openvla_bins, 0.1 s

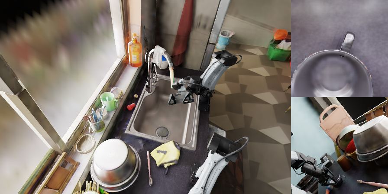R 178 31 980, -61 43 -66, -69 11 71, 98. L 88 527 768, -40 50 77, 32 -71 63, 98. Camera 982, 0 -68 -74

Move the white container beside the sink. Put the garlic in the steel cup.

128 128 128 128 128 128 255 128 123 125 128 128 128 255
